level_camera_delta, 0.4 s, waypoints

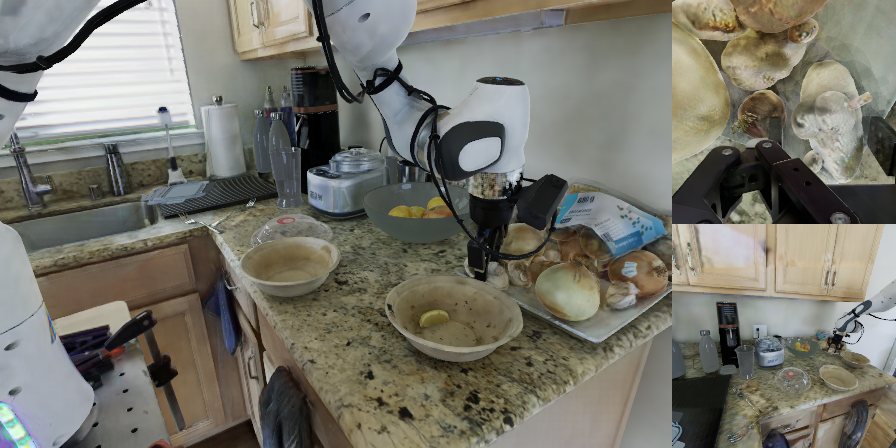R 273 364 658, 10 98 18, -63 20 -75, 60. Camera 412, -2 37 93, 100 5 0

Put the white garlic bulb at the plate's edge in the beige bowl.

R503507496496502499460
